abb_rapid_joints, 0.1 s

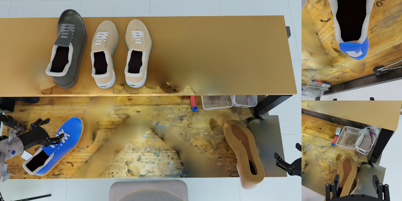R joints -68 43 108 -123 53 59 67, 249 -433 274, 75 30 -58, 37 -93 0, 69. L joints -115 108 96 -121 121 -54 50, 347 323 198, 49 -49 -72, 69 73 -3, 69. Camera 151 -7 1118, 31 -1 -95, -1 -100 0
T_ROB_R: MoveAbsJ [-67.7,42.6,108.1,-123.4,53.2,58.9,67.2], vmax, fine, tool0;
T_ROB_R: g_MoveTo 69.4;
T_ROB_L: MoveAbsJ [-114.8,107.9,95.9,-120.7,121.2,-53.8,50.0], vmax, fine, tool0;
T_ROB_L: g_MoveTo 69.0;

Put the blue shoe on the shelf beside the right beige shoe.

T_ROB_L: MoveAbsJ [-106.4,114.6,92.5,-122.8,131.9,-51.3,57.5], vmax, fine, tool0;
T_ROB_L: g_MoveTo 69.4;
